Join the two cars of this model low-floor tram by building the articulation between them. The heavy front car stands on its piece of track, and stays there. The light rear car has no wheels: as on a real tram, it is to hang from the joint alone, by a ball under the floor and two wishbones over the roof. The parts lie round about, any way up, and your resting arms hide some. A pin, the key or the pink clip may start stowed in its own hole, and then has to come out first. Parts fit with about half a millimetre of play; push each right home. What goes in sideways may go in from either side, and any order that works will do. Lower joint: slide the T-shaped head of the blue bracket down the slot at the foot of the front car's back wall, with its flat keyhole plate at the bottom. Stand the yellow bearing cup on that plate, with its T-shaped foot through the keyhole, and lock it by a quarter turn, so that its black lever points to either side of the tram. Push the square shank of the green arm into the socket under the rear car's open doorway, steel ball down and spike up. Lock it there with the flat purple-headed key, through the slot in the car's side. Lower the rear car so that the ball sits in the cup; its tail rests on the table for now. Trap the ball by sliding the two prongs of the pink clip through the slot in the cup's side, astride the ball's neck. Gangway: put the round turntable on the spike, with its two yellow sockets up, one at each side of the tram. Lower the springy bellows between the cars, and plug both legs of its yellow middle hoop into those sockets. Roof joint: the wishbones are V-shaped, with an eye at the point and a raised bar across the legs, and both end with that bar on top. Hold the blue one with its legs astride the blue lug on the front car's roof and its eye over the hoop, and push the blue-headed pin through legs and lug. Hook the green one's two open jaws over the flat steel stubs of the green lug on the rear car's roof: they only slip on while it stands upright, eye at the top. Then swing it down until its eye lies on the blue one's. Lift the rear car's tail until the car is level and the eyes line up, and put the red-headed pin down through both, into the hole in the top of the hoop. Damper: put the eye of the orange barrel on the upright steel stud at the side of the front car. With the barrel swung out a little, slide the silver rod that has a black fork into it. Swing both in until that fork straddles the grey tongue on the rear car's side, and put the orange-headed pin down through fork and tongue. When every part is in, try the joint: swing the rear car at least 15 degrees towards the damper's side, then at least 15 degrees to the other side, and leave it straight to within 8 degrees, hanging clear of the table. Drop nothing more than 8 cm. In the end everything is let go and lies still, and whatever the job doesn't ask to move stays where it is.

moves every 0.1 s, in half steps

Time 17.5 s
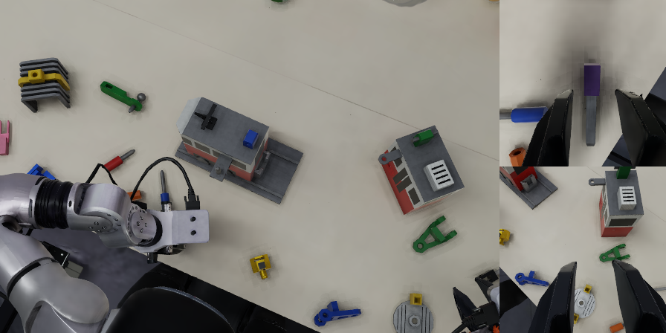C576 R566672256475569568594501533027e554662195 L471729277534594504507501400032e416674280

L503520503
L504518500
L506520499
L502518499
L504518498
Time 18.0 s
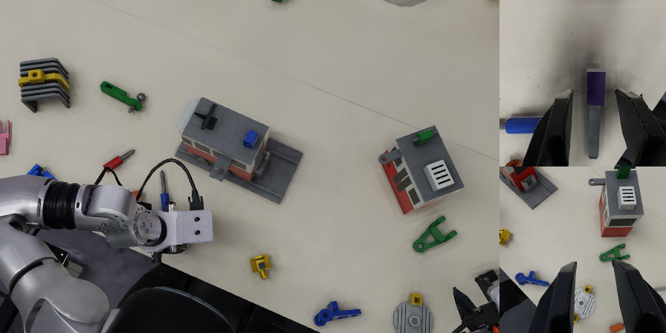C576 R566672256475569568594501533027e554662195 L472732278534594504507502400032e417677280

L506518499
L506516499
L502510499
L501504497
L501502497
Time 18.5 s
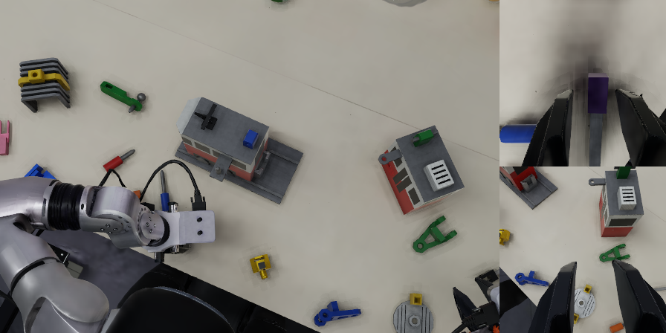C576 R566672256475569568594501533027e554662195 L473734278533594504508502400032e418678280

L500502496
L501502497
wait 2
L501500497500500500468
L501500497500500500468
L499500498500500500482
L499500498500500500487
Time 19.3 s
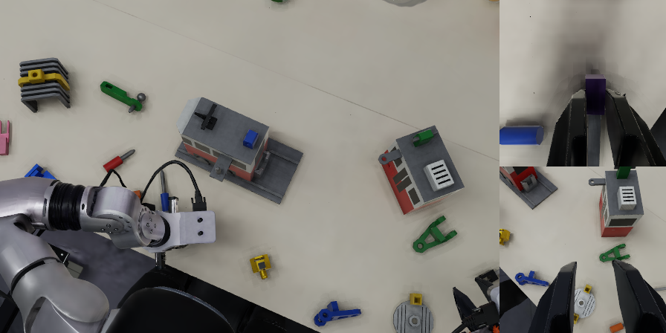C576 R566672256475569568594501533027e554662195 L473734278534594504508501400013e418679280

L499500498500500500487
L499500498500500500487
hold
hold
hold
hold
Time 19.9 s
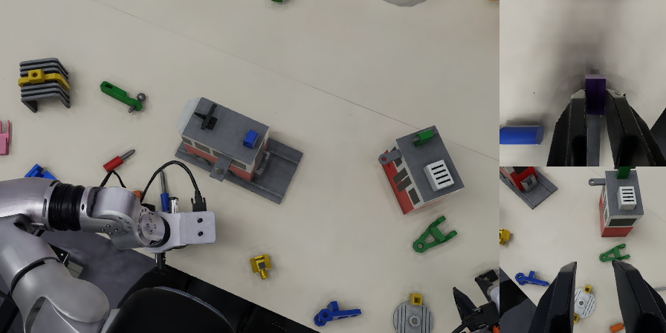C576 R566672256475569568594501533027e554662195 L473734278534594504508502400013e418679280

L500486500
L500472500
L501462502503504501490
L502462504503506501490
L501472502504522505490
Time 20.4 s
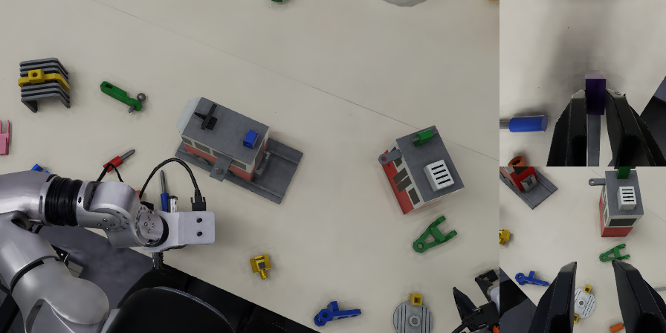C576 R566672256475569568594501533027e554662195 L473729277533594503504501400013e419675282

L502482504506536508490
L501488506507550512490
L500488511507552512490e525472522
L499488513509552511490e520458520
L497492508506552513490
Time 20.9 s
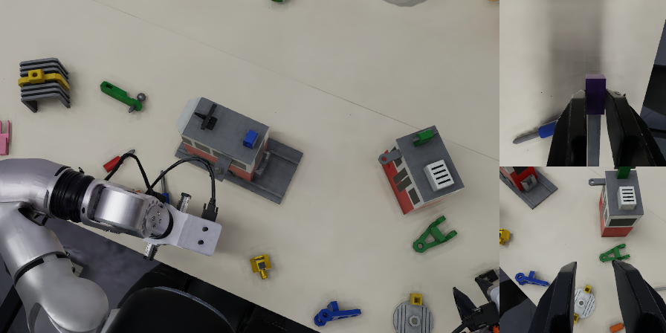C576 R566672256475569568594501533027e554662195 L473726277525597495468503405013e423670286

L496496502501562513490
L498494505501570513490
L495494504499578512490
L494496501497582512490
L491496504494584511490
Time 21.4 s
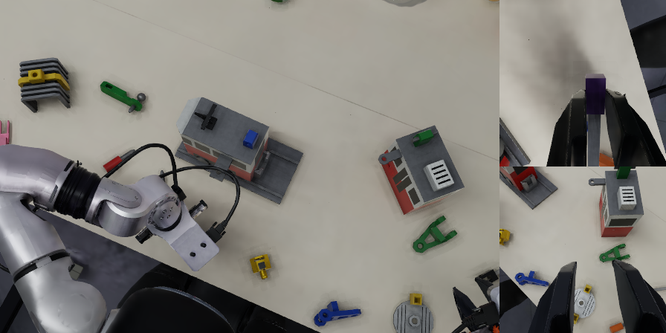C576 R566672256475569568594501533027e554662195 L471724276510598482423496436013e426661288

L491498504492586508490
L492498506490588507490
L492498508491588504490
L495498509489588500490
L493500510490586498490
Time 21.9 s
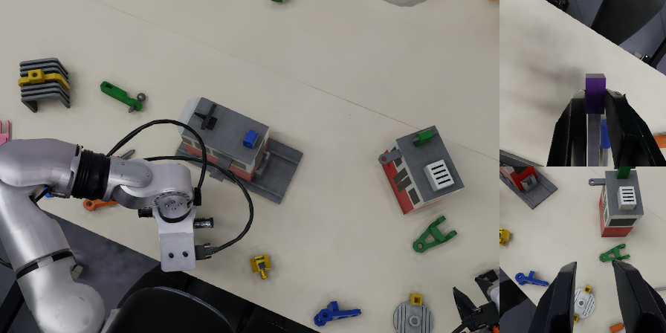C576 R566672256475569568594501533027e554662195 L469724276491595471401489495013e429660289

L491502510490586498490
L491504510490586498490
L490506511489586496490
L490508513489586496490
L489510514491584495490
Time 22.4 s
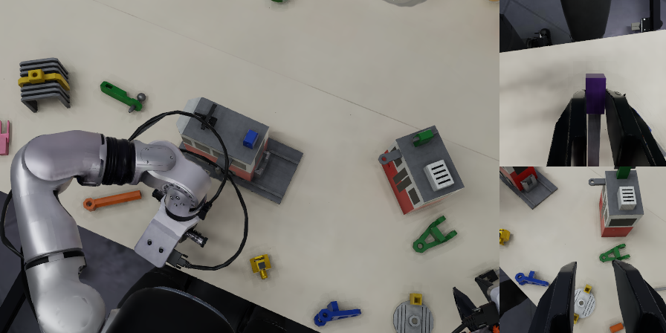C576 R566672256475569568594501533027e554662195 L466725276476593472415494552013e436663292

L489512516492580497490
L490512517494570496490
L496510515497564497490
L498508516498552496490e531502502
L500508515498544496490
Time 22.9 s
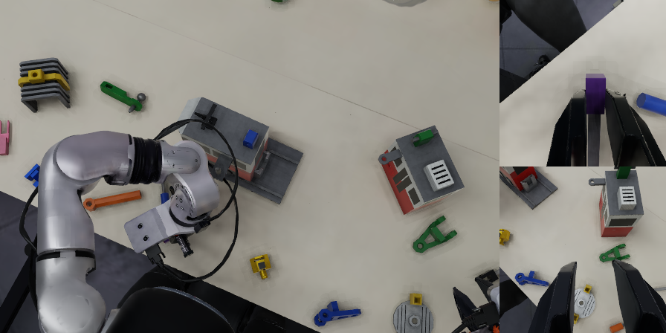C576 R566672256475569568594501533027e554662195 L464728278466592481452500588013e444667293

L498508516502528499490
L499510513502518499490
L504514509502508499490
L506518508
L508520508
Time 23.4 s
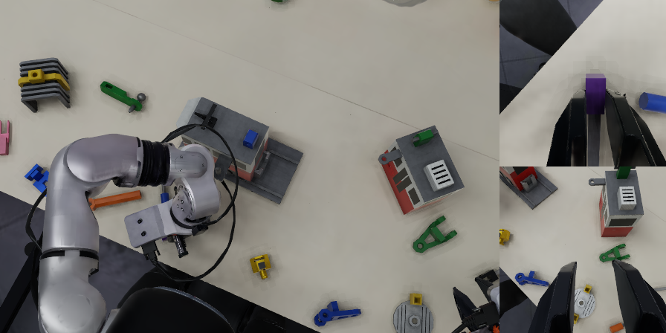C576 R566672256475569568594501533027e554662195 L463732279463592485465501594013e446670293

L507522510
L507514510
L507506510
L506500508
L505500507
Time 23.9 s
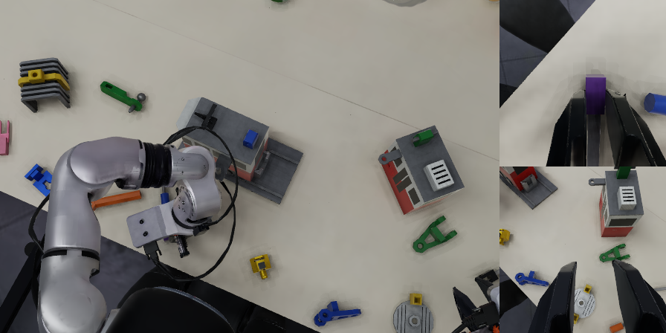C576 R566672256475569568594501533027e554662195 L464734279463592485465502594014e447672292

L505500507
L505500507
L502500505
hold
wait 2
L500500500500500500514
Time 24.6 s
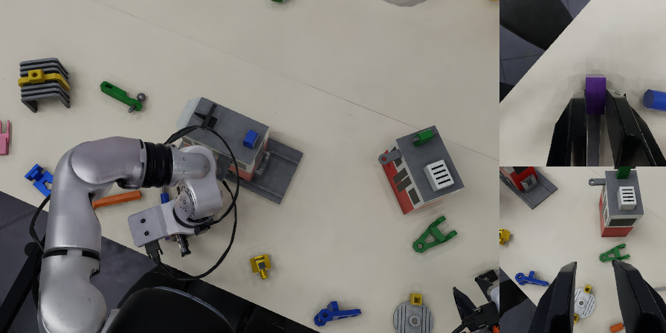C576 R566672256475569568594501533027e554662195 L464734280464592486465501594014e447672292

L500500500500500500514
L499500498498500501512
L498498496
L505484498
L511468500
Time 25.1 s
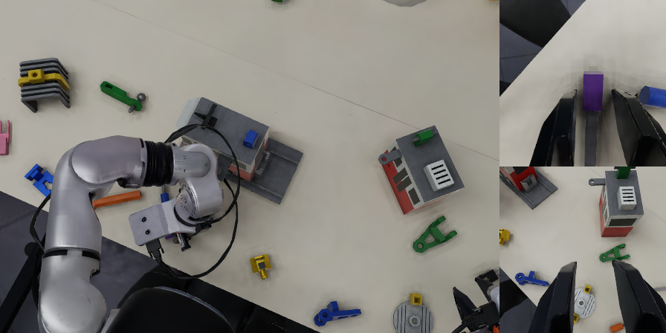C576 R566672256475569568594501533027e554662195 L465733281464592486465500594026e448671292

L514460502
L513460501
L506464499492490501500
L500466500487480501500
L488466507486460498500
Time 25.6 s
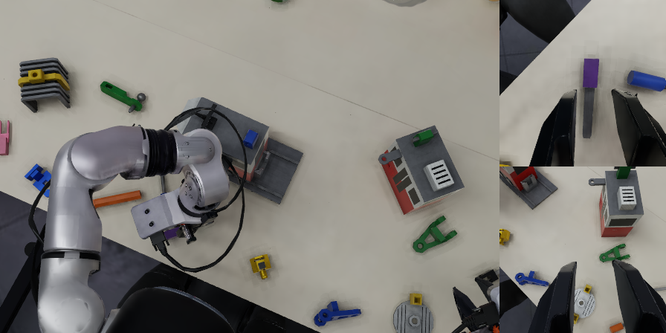C576 R566672256475569568594501533027e554662195 L467725282465592481458503591026e447664293

L479464516488444492500
L458470534494432481500
L445474548503428472500
L426480561513432466500
L416482568523438464500
